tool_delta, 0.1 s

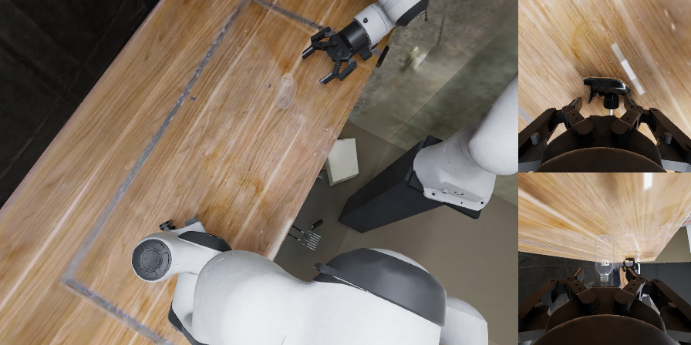R 149 827 534, -80 38 -47, 51 0 -86, 85. L -204 915 56, -7 99 13, 44 14 -88, 85. Camera 940, 0 96 27, 100 0 0

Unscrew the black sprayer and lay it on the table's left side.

R500500500500500500499 L501498482500500500499
